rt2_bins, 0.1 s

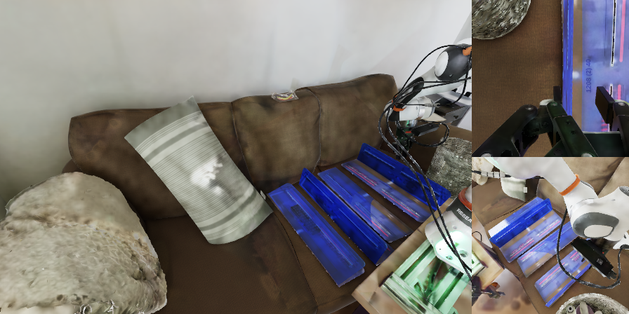R 373 -537 221, -31 -3 -95, 11 99 -7, 41. Camera 2 738 883, 68 -44 -59, -51 -86 5

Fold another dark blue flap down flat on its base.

0 128 128 128 128 128 128 138
